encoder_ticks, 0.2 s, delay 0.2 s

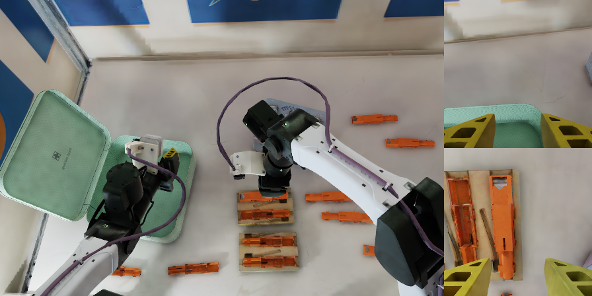R joints 40 120 102 -65 -8 -51, 316 -11 83, -2 19 -98, 100 4 -1, 39. L joints -13 65 25 20 -2 0, 357 228 159, 92 -18 -35, -19 -98 0, 33. Camera 11 7 856, 45 11 -89, 5 -99 -10
2505,3410,3205,1305,1952,1466,39,1899,2789,2331,2277,2024,2045,33

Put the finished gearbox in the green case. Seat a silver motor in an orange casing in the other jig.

2332,3489,3423,1212,1977,1539,39,1661,3003,2700,1710,1940,2261,33
